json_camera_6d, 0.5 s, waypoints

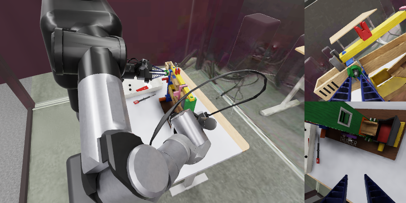R 108 114 788, 4 4 100, 46 88 -6, 29. L 61 -157 962, 100 2 8, 0 98 -21, 16. Camera 821, 0 -69 -72
{"right": {"position": [0.108, 0.114, 0.788], "rotation": [0.885, -0.466, -0.016, 0.465, 0.884, -0.057], "gripper": 0.029}, "left": {"position": [0.061, -0.157, 0.962], "rotation": [0.081, -0.211, -0.974, -0.003, 0.977, -0.212], "gripper": 0.016}}

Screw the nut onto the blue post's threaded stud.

{"right": {"position": [0.108, 0.114, 0.788], "rotation": [0.884, -0.467, -0.016, 0.465, 0.883, -0.057], "gripper": 0.029}, "left": {"position": [0.061, -0.157, 0.962], "rotation": [0.076, -0.333, -0.940, 0.005, 0.943, -0.334], "gripper": 0.015}}
